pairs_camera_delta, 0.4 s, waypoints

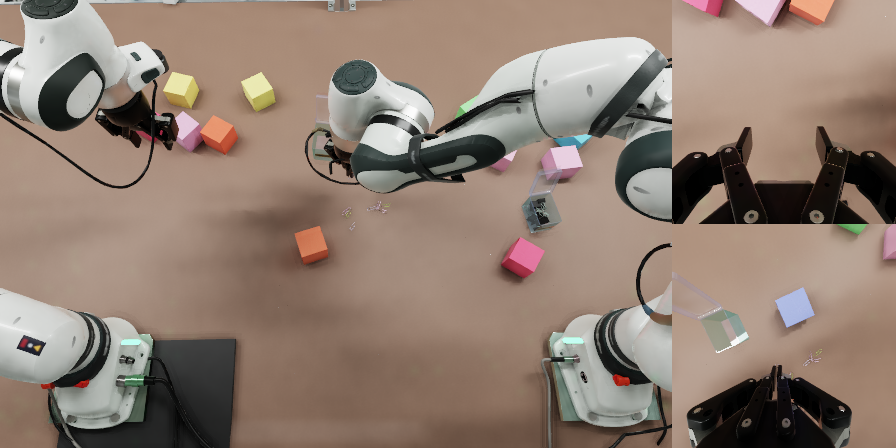R 36 -120 1045, 2 31 95, 86 48 -17, 6. L -366 -161 914, 1 35 94, 99 10 -5, 63. Camera 1036, -1 -35 -94

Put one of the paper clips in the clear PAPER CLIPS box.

R: position x=-59 y=-97 z=+31 rotation rx=-2.8 ry=-7.7 rz=-20.8 grip=-6 | L: grip=-1
